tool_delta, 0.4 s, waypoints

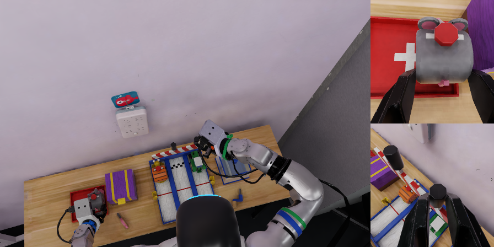R 27 876 374, -71 57 41, 49 0 87, 16. L -329 1109 221, -5 72 70, 97 -14 22, 52. Camera 1159, -1 90 44, 100 1 0

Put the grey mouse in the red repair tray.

R500500500500500500484 L504493499503502501459
